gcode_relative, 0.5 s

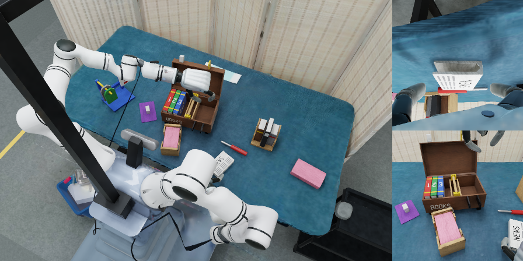R 250 -205 41, 72 -25 -65, 32 95 -1, 85, tips -5 75 141, -13 147 153, -15 87 76, -34 78 72, -51 80 66. L 406 -85 262, -12 -38 -92, 26 -90 34, 28, tips 2 92 124, 21 120 149, 21 87 84, 37 78 73, 54 80 67. Camera -237 -341 1155, 48 22 -85, 42 -91 1

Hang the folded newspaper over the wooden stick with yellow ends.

T1 G91 G1 X7.1 Y-2.4 Z-7.9 A0.0 B0.0 C0.0 S91.8
T2 G91 G1 X0.0 Y0.0 Z0.0 A0.0 B0.0 C0.0 S33.5
